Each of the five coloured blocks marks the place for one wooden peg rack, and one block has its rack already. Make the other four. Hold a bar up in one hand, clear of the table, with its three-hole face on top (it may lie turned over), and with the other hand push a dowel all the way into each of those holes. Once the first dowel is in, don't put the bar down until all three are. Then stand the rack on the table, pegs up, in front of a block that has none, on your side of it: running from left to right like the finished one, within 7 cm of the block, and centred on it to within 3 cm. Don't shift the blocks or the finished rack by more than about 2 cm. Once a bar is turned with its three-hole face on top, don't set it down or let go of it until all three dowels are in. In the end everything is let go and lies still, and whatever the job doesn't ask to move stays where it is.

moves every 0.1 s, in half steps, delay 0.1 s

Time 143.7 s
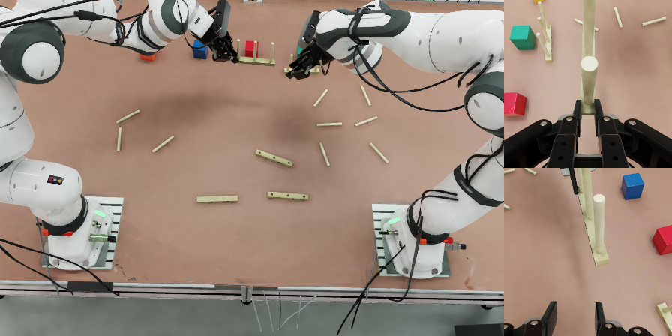C566 R533743441443581512534510594040e617627348 L490745456561579495492500400017e387640376

R538522452488534484500 L505568590502494496490
R538524450488536482500 L507574592
R541526446488536482500 L507578594506498498490
R536520452490532484500 L509568582506500498490
R539524448490534484500 L509574580506500498490
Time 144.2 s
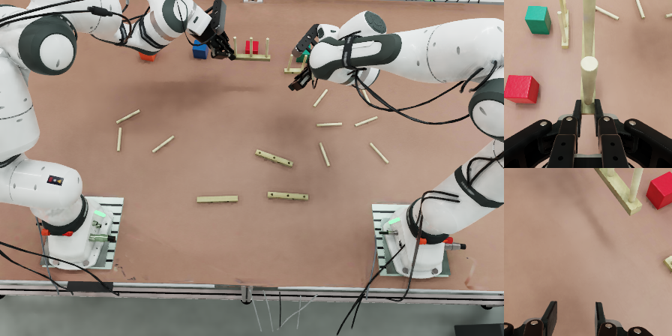C566 R537750433457589514554513583040e617627345 L487756468562578496497497400017e387648385

R541526444488538482500 L509580578506500498490
R534518456492532486500 L509566564506500500490
R534520450490534484500 L511574562506502500490
R537524448490536482500 L511580560508502500490
R543530440486542480500 L511590560508504498490
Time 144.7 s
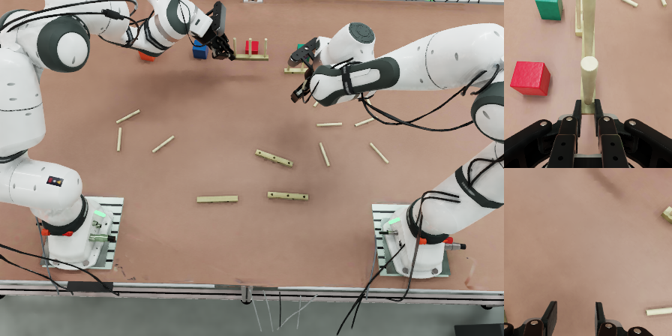C566 R540756426471595513571512569040e618626344 L486767476562578497499497400017e389658393

R547534432482544478500 L511600562508504498490
R551536430482544478500 L511596556506504498490
R553536433482544478500 L512588550506502498490
R557538431484542480500 L512572542506502498490
R559538429484538480500 L510558534508502498490
